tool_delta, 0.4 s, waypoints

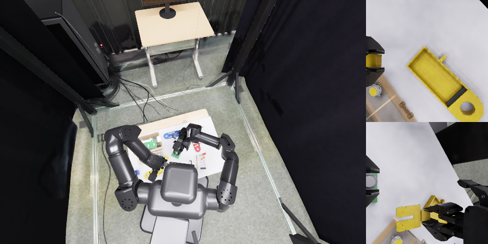R -31 1195 218, -27 76 -59, -91 0 42, 21. L -138 1195 143, 4 99 11, -91 -1 42, 19. Camera 1294, 2 92 38, 100 -2 0

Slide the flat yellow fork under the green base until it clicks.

R500500500500500500479 L498486500500498500481
